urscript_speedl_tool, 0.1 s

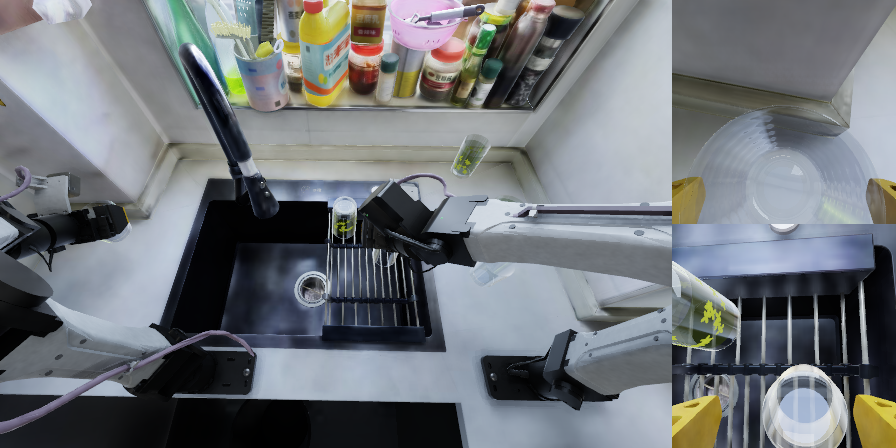R 112 515 287, -7 83 56, 100 9 -1, 67. L -506 492 305, -10 72 68, 98 -3 17, 81. Camera 584, 0 86 51, 100 0 0

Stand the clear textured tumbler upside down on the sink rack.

speedl(in_tool([0.057, -0.015, -0.083, 0.20, 0.21, 0.11]), a=5) # right
rq_move(73) # right
speedl(in_tool([-0.023, 0.126, -0.055, -0.03, -0.06, -0.21]), a=5) # left
rq_move(70) # left
